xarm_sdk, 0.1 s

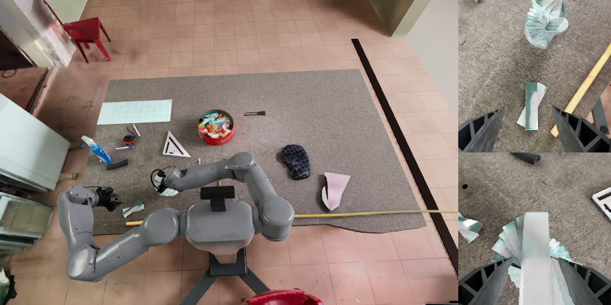R 314 313 153, 34 46 -82, 81 -59 0, 49. L 213 534 181, 28 -32 -90, -77 -63 -1, 50. Camera -194 -40 1360, 49 0 -87, -5 -100 -2
right.set_servo_cartesian([313.9, 313.4, 153.4, -180.0, -35.0, 53.9])
right.set_gripper_position(509)
left.set_servo_cartesian([212.5, 533.8, 180.7, -179.5, -25.2, -50.8])
left.set_gripper_position(512)

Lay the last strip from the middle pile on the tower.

right.set_servo_cartesian([313.6, 312.2, 159.9, -180.0, -34.9, 53.8])
right.set_gripper_position(514)
left.set_servo_cartesian([212.6, 533.7, 180.7, -179.5, -25.2, -50.8])
left.set_gripper_position(513)
